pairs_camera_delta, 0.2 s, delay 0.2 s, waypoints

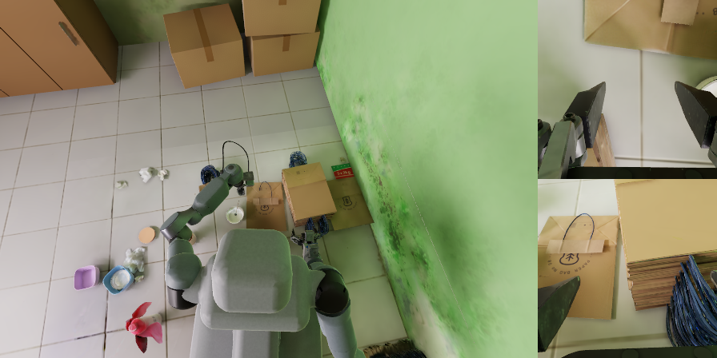R 174 250 1335, -10 -50 86, 99 -10 6, 101. L -154 60 1509, 5 28 96, 16 94 -29, 57. Camera 1550, 2 -40 -92

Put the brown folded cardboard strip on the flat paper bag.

L: position x=-47 y=-9 z=+3 rotation rx=-0.6 ry=-1.8 rz=-0.9 grip=+1
